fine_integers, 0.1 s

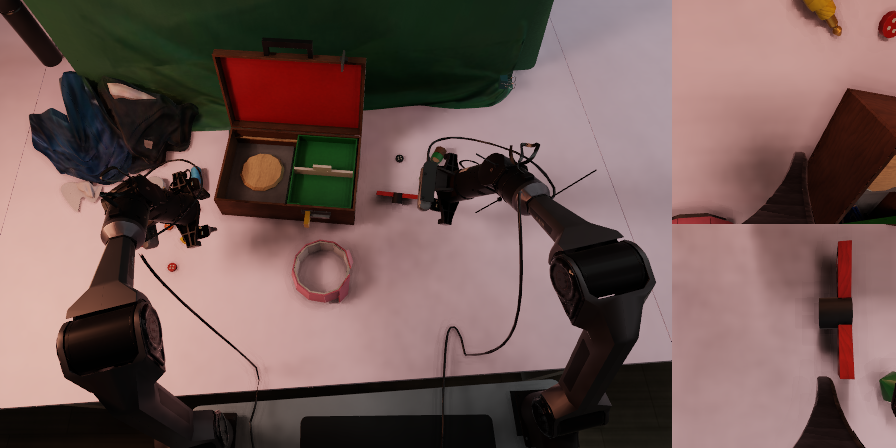R 445 -151 59, 34 40 -85, 94 -19 29, 39. L 412 311 99, 32 -25 -91, 94 17 29, 65. Camera -2 56 903, 42 -1 -91, -7 -100 -2
44452,-15094,5873,-22107,-19491,-8322,3861,41242,31072,9865,17904,20504,341,6547

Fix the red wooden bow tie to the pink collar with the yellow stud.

44452,-15096,5871,-22114,-19491,-8305,3918,40022,33598,8742,15384,22078,-731,6604
